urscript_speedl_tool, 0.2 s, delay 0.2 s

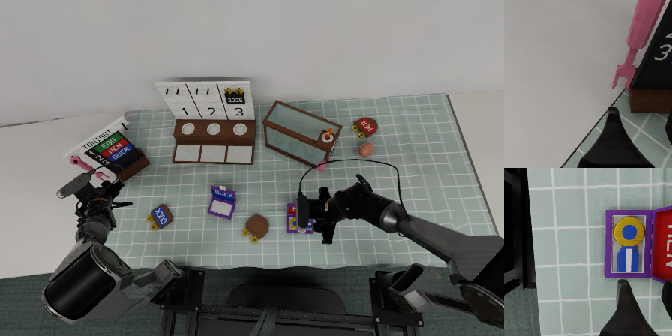R 105 769 166, -26 97 3, 3 -2 100, 33. L -532 729 267, -50 61 61, 77 0 63, 38. Camera 850, -9 91 40, 100 9 0

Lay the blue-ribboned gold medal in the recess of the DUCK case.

speedl(in_tool([-0.002, 0.003, 0.064, 0.00, 0.00, 0.00]), a=5) # right
rq_move(169) # right
speedl(in_tool([-0.004, -0.001, 0.002, 0.00, 0.00, 0.00]), a=5) # left
rq_move(160) # left
